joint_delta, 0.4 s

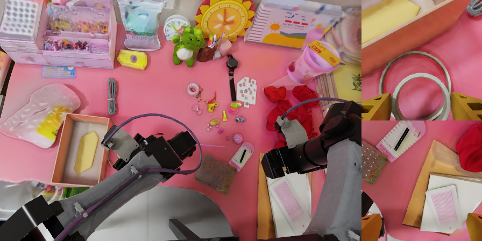R joints -39 99 84 -78 3 -49, 225 -415 143, -8 0 -100, 18 -98 -2, 79. L joints -54 121 87 -66 -31 -111, 277 -16 55, 33 42 -85, 81 -59 2, 50. Camera 169 -63 755, 27 -14 -95, -4 -99 14

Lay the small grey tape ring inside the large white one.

R505479512494469504501 L503505501485505497497
